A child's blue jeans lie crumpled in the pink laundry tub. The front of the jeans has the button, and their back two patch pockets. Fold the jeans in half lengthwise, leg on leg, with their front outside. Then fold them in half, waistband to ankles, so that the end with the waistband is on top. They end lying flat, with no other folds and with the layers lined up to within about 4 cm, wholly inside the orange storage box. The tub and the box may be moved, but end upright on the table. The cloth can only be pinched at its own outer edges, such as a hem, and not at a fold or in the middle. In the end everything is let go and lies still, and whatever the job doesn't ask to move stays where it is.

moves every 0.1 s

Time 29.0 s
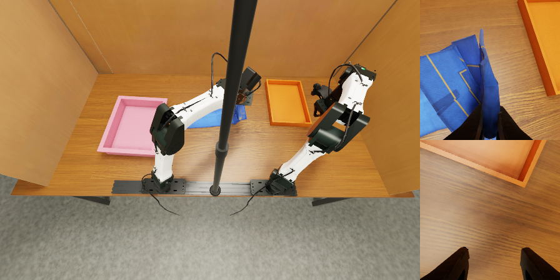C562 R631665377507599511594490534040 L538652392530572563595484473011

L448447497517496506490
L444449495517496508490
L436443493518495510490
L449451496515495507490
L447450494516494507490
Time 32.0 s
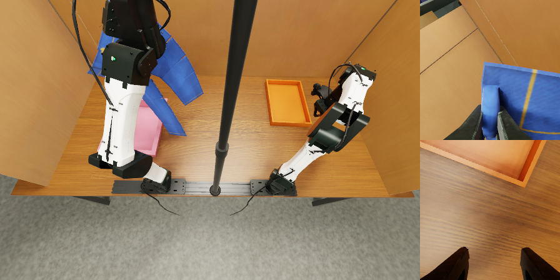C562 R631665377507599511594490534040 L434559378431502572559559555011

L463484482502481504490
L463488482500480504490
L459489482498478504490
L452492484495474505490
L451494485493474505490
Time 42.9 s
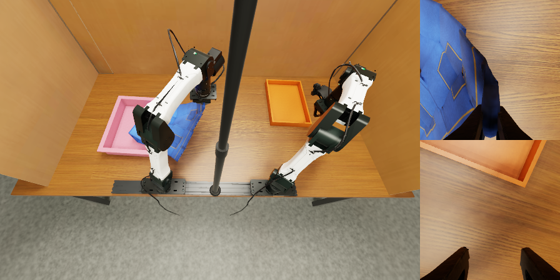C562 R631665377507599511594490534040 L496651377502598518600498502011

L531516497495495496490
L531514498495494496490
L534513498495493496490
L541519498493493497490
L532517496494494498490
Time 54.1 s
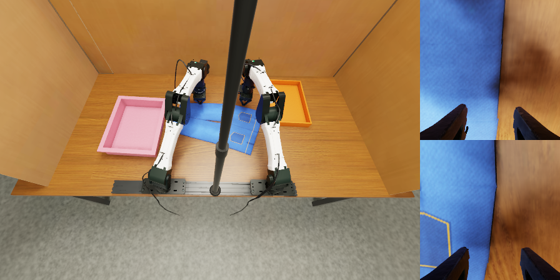C562 R552702424501600498515501599040 L488703426502600508499492600038

L501497501
L501497502
L501497501
L501498501
L501498501
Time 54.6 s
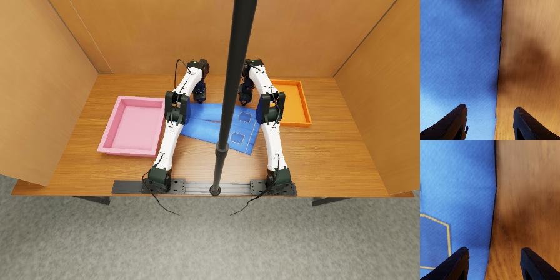C562 R552702424500600499515501599040 L489703426502600508499492600038

hold
hold
R500502497500503500500 L500502500
R500504495500505500500 L500504501
R500503492500506500500 L500505502
R499493494502508500500 L500507503
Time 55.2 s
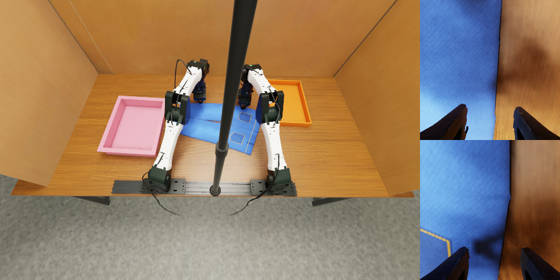C562 R552710421501600494517506598040 L489702427503600509499491600038

R498483497504509500500 L499510504499501501500
R498479499505509501500 L499512502
R499483501505507501500 L499515501
R500487501504505500500 L498515500
R501488501504504500500 L499513500
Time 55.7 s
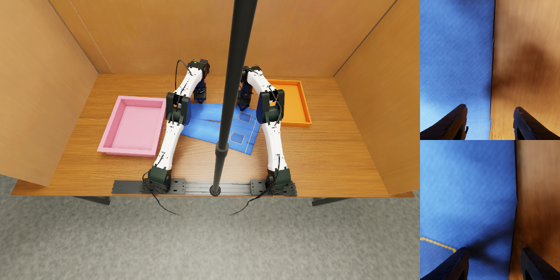C562 R551710420501600494523505597040 L489704428503600509499491600038

R501489502504503500500 L498516498
R501490502504503500500 L498517497
R501492502504503500500 L498515496
R501495501503503500500 L498513497
R500500500500500500500 L500500500500500500500
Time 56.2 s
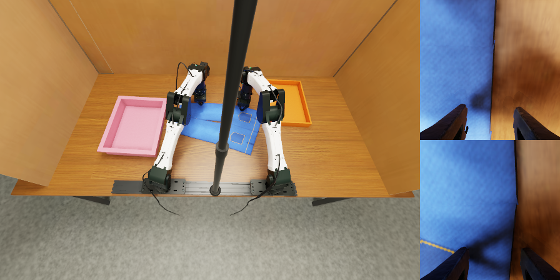C562 R551711420501600496523504597040 L489708428502600509499491600038

L500500500
L500499502
hold
R500502500500500500460 L499503499499500500461
R500504500500500500460 L499505499499500500461
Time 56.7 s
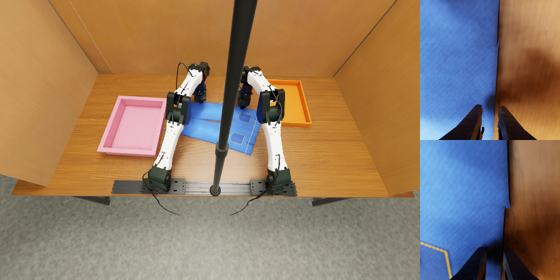C562 R551711421500600496523504597013 L489708428503600509499491600013

R500504500500500500486 L499505499500500500485
R500504498500500500490 L499505499500500501490
R501504498500500500490 L499504497499500501490
R501504497499500500490 L499500498499500501490
R501504496 L499500498
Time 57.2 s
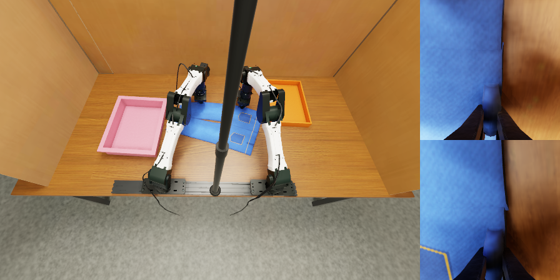C562 R551711421500600497523503597011 L489710428503600509499491600011

R501504496
R501504496
R501503496
R501503496
R501503496
R501503496
R501503496
R501503496
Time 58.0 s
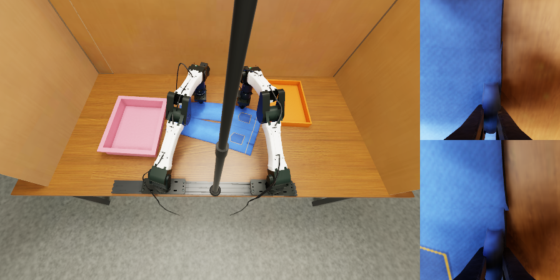C562 R551711421500600497523503597011 L489709428503600509499491600011

R501503496
R501503496
R500479494504502498490 L501478502505501499490
R500456492509503497490 L501455503509503497490
R497436483513503496490 L499435496509504498490
R494417484519504495490 L498417493510505498490
R496429492517504497490 L498434494508505498490
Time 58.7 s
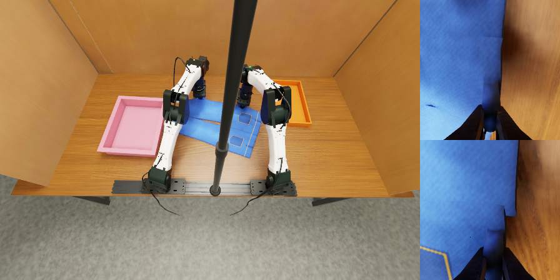C562 R548697414503600505522494597011 L489695427504599514500486599011

R495438484517504496490 L495444486510506498490
R496449471516505495490 L492450475511507499490
R495455461514505495490 L488453463510507499490
R493453466516505496490 L487455462512507499490
R495458469515506497490 L487465462511507499490
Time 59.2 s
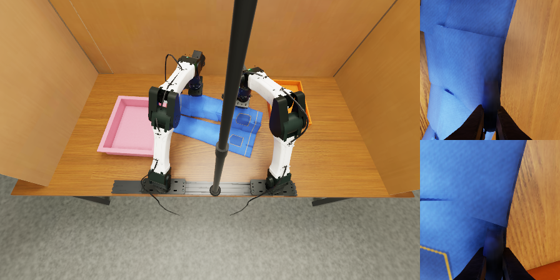C562 R542683400506598520521479595011 L486680416508596526505473596011

R500470480512506497490 L490480471506506500490
R500476478511506497490 L489486469506506501490
R499479474512506497490 L487490466508506500490
R495477466513505498490 L484488457509506500490
R497476478513505499490 L488485468508505500490
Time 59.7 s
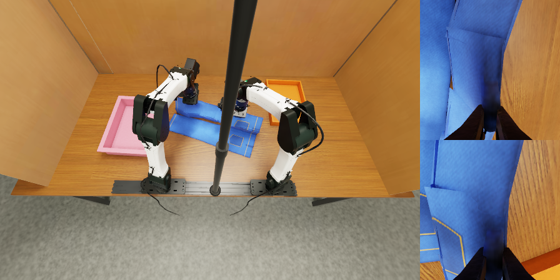C562 R538679387510595529520470593011 L481676403510594534510465593011

R498480478513506499490 L488490468508505501490
R498487474513506498490 L487498465509506501490
R496489465514505498490 L484503456509506501490
R498486477513506500490 L487498467508505501490
R500491481514507500490 L488504471508505501490
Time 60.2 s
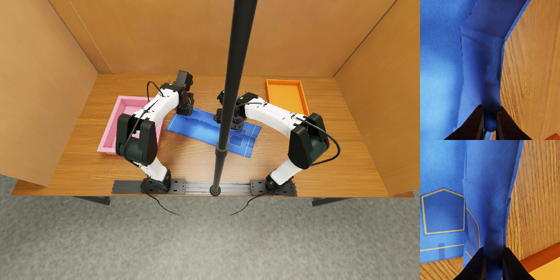C562 R534678373512592538518460590011 L477675390513589543513455588011

R499499480515507499490 L489514472509506501490
R497506471514507498490 L487521464509506501490
R500500481513507500490 L490515472507505501490
R501503487515508501490 L491518476507505501490
R500508488516508501490 L492525478509505501490
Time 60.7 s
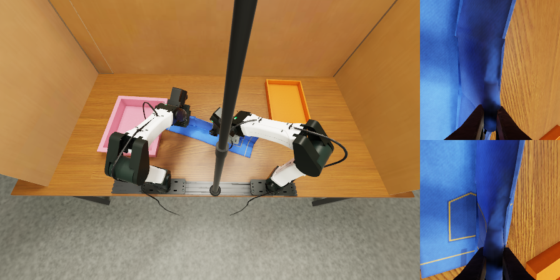C562 R531686362515587547516451586011 L473682381515583554516444581011

R499516482516507500490 L490534472509505501490
R501508490514507500490 L492526477506504502490
R503510496514507500490 L493526481505503502490
R502514500514507500490 L495526487507503501490
R503518497512506499490 L495529485506503501490
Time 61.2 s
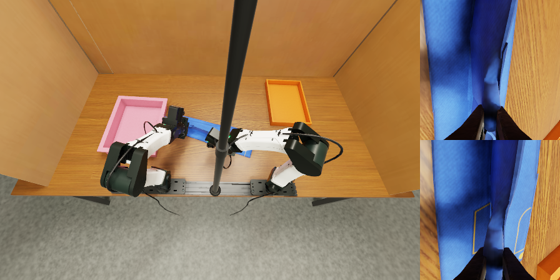C562 R529695355517581557516441579011 L471694376518577562518436574011

R504509500510505499490 L495522486503502501490
R504506502509505500490 L495519489503502501490
R504509501507504500490 L496517492504502501490
R504511500506503499490 L496520490502502502490
R505512498504503499490 L496521488
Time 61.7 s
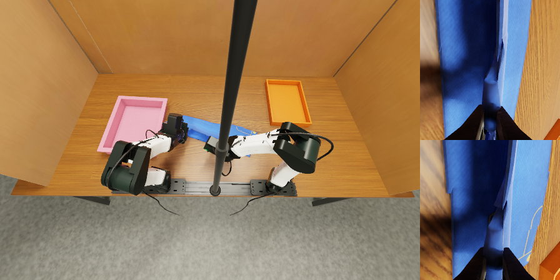C562 R529701354519576563516435574011 L471699374519573566517431570011

R503508499504503500490 L496518489500502502490
R501503502506503501490 L497516491
R501502503506503501490 L497516490501502502490
R502501503506503500490 L497515490
R502499503505503501504 L496511490499502502505
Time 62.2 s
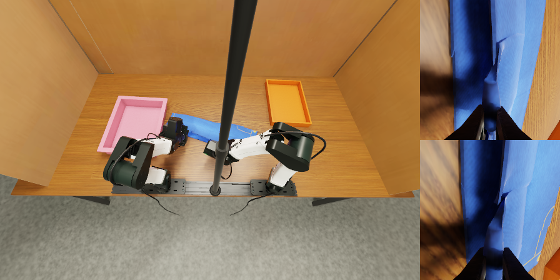C562 R529704353520574564516433572011 L470703373519571567517430569011

R502497503504503501500 L497508491
R502496502503503501515 L497505491500501502516
R501495501503502501515 L497504491500501502515
R501495501503502501509 L497504491500501501509
R501495502503502500500 L498503492
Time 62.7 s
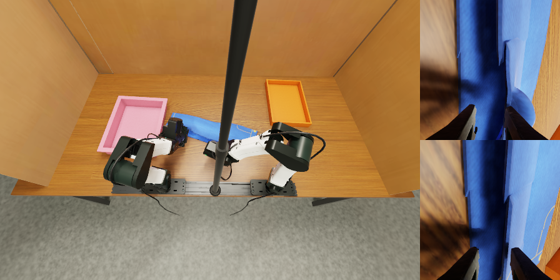C562 R529704353519574565517432572025 L470704373519572567518430570025

R502495502503502500500 L498503492
R501495503503502501500 L497503493
R501495503503502501500 L497502493
R501495503503501500500 L498501496
R500495503
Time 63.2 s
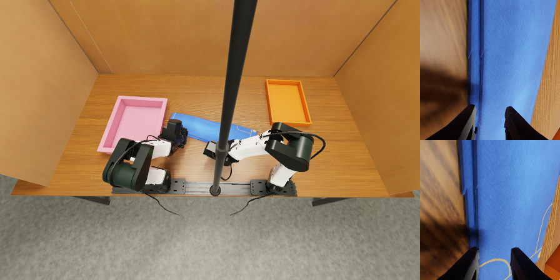C562 R529704353520573565518431571025 L469704371519572567518431570025

R500496502
R499497502
R498497501
R499498500
R498498500
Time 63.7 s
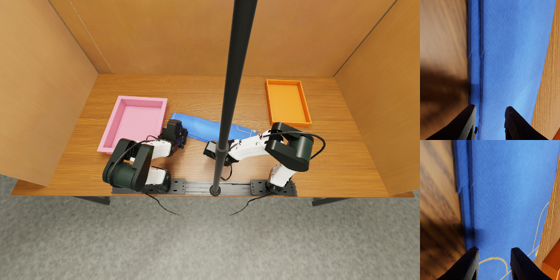C562 R530703353521572566517431570025 L469704371519572567519430569025

R498498500
R498498501
R498498501
R498499500
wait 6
R497489491500503501500 L497489490
R495479481500506501500 L495479479
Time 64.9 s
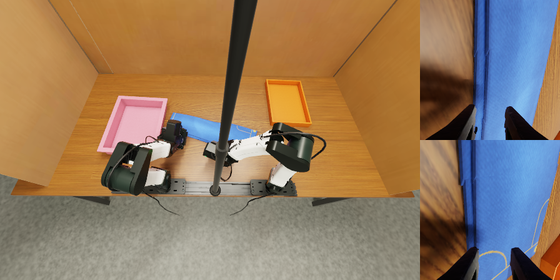C562 R530701351524572565515431571025 L469703368519573566519432570025

R493478484498509507500 L495473482504504502500
R494484491497511512500 L497475490507507503500
R503492496494514513506 L498480492506510505500
R509498497491515511506 L500481493505512506500
R514502500490517511505 L501478496506513506500
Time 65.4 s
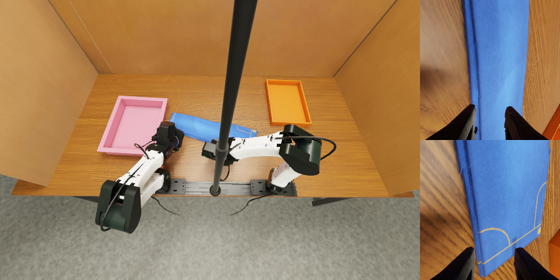C562 R531695347524577559531437571031 L466694363522569569527427563025

R517504503490519511500 L502475500508513506500
R517505503490520510500 L504471504510513507500
R517506502490520510500 L504469506511513507500
R515506502490521510506 L503470506510513507500
R513505503490521511506 L503471505510513507500
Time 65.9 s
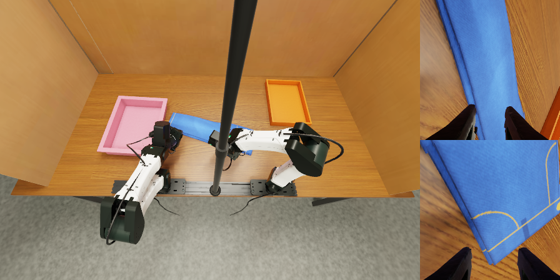C562 R538696349528585544555448566037 L466687362527564572540424552025

R512505503491521511506 L504471505511513508500
R512505502491521512500 L504471505512513508500
R512504502491522512500 L503471504511512508500
R512504502491522512500 L503471504511512508500
R511504502492522512505 L503470504512512509500
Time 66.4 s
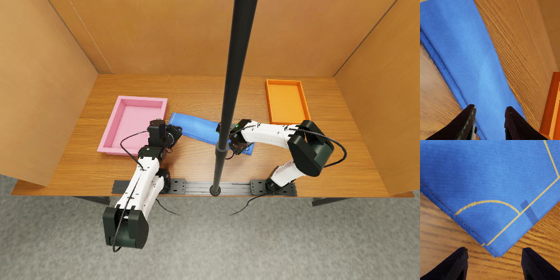C562 R545697351527592528577462551043 L466681363531557576553423536025

R512504502492523512505 L503470503512512509500
R511503502492523512505 L503470503512512510500
R511503503492523512500 L503470503512512510500
R510503503493523513500 L503470503513512510500
R510503503493523513500 L503470502513512510500
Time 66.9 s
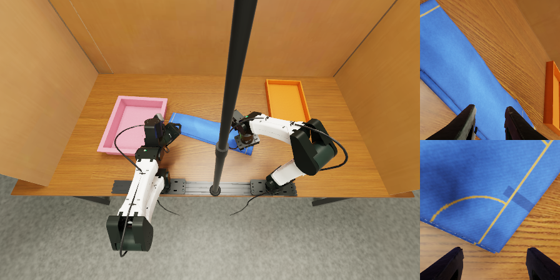C562 R551698352521597513593476527048 L465674363535550579564426519025

R510503503494524513506 L503470502513512510500
R510503503494524513506 L503470502513511510500
R508502503494523512505 L504471501512511510500
R506502502495520511500 L504473501511510510500
R504502502496517510500 L503475501510509509500
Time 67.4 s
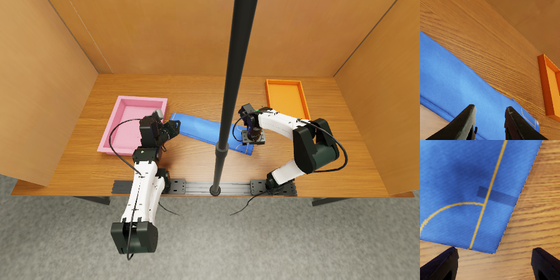C562 R557699353512599503599488500056 L465666363538543582573432501025

R502502501497511508500 L503480501507506506500
R502502501497511508500 L503481501507505505500
R504502501497511508500 L502479501508505505500
R505502501496513508500 L502477501508506506500
R505502501497512508500 L502477502508506506500
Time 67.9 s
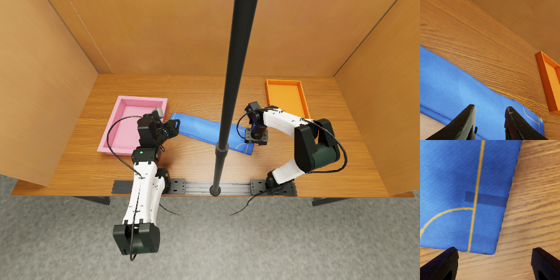C562 R559699354505600500599495486056 L465663363540540583577437493025

R502502501497509506500 L502480502506505504500
R500502500498505505500 L502485501504504502500
R498502500498503504500 L502487501503502501500
R499502500498502503500 L503487501503502501500
R499502500498502503500 L503487501503502501500
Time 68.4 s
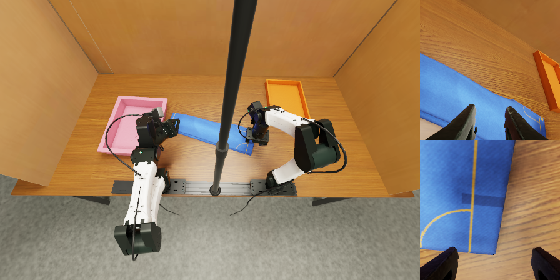C562 R559699354503600499598497481056 L465662363541538583579439489025

R500502500499502502500 L502487501503502501500
L502490501
R500502499 L502495501
hold
hold
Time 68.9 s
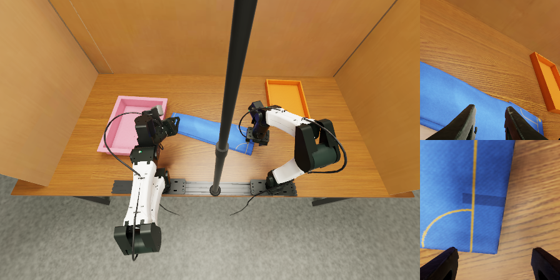C562 R559699354501600498598499480056 L465659364542536583579440487025

hold
hold
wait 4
R501508496499506500500
R501516492499513500500
R502515489498512500500
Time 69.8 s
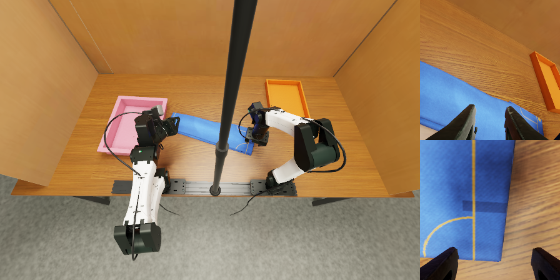C562 R559702354500600499596499474056 L465659364542536583579440487025

R502516488497508499500
R501515493499503500500
R501515492
R501514492
R501512493
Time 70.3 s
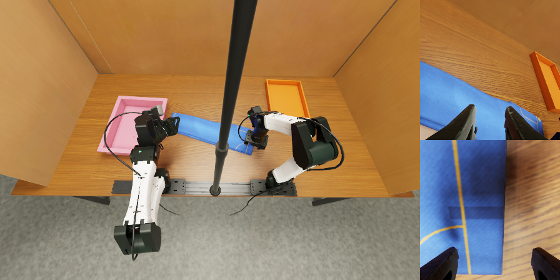C562 R559707353500600500595500469056 L465659364542536583579440487025

R501512493
R501511493
R501508493
R501507493
R500506494
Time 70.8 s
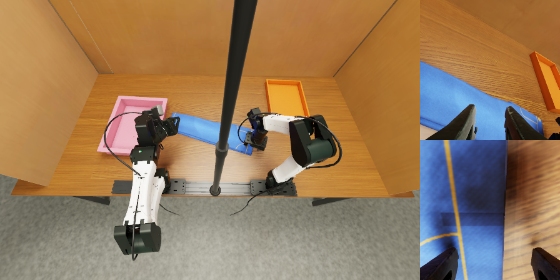C562 R559709353500600499595500469056 L465659364542536583579440487025

R501505494
R501505494
R501506494498500499460
R501508494498500499460
R504508492497500497465
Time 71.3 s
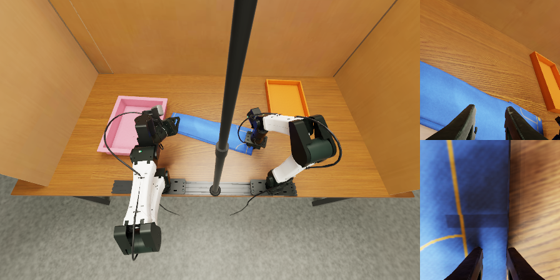C562 R560710353500600500595500469015 L465659364542536583579440487025

R502507492497500498481
R499507493497500500489
R500507493497500500489
R500507493497500500489
R499507493
R499507493
R499507493
R499507493
R499507493
R505492495497494495490
R511476497498488490490
R515462502499482486490
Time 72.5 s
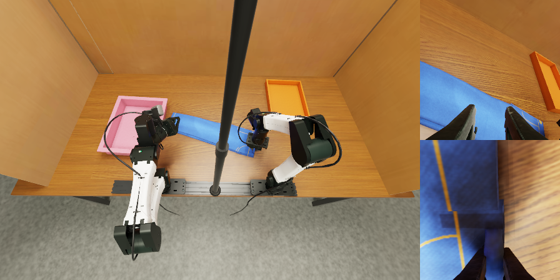C562 R562707349506600492596492472011 L465659364542536583579440487025

R514451516505477485490
R514447521507475485490
R516448519506474484490
R517449518504474483490
R518448518503474482490
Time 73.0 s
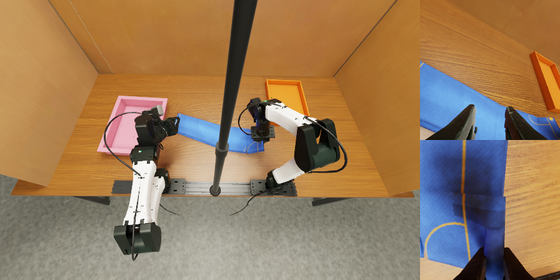C562 R569689353526596494596474497011 L465659364542536583579440487025

R519447518506473484490
R519447518508473485490
R520445516510472486490
R521444516511472486490
R522445515510473485490
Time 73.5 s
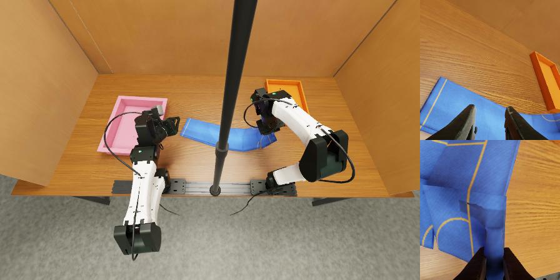C562 R575672358540591512588458522011 L465659364542536583579440487025

R524446514509474484490
R523449512507475482490
R524451511507477480490
R525451510506479479490
R526451509506481478490
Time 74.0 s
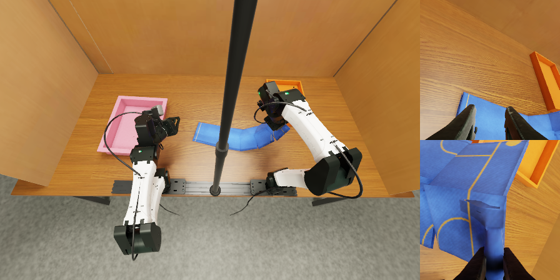C562 R583657361550581531570441541011 L465659364542536583579440487025

R525450510506484485490
R524450509506487492490
R523450509506488497490
R519452508507487499490
R516455507507485499490
